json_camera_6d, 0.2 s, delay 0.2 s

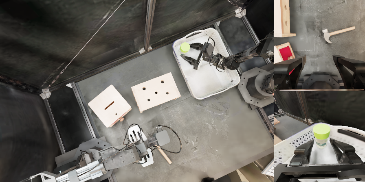R 259 -217 1076, -87 -38 32, 45 -88 16, 57. L 23 211 833, 19 8 98, 40 91 -15, 59. Camera 1058, 0 -17 -99
{"right": {"position": [0.259, -0.217, 1.076], "rotation": [-0.223, -0.280, -0.934, 0.448, -0.880, 0.157], "gripper": 0.057}, "left": {"position": [0.023, 0.211, 0.833], "rotation": [0.899, -0.415, -0.136, 0.396, 0.906, -0.151], "gripper": 0.059}}

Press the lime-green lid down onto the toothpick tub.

{"right": {"position": [0.272, -0.215, 1.052], "rotation": [-0.211, -0.275, -0.938, 0.449, -0.880, 0.157], "gripper": 0.059}, "left": {"position": [0.023, 0.211, 0.833], "rotation": [0.899, -0.416, -0.138, 0.396, 0.906, -0.151], "gripper": 0.060}}
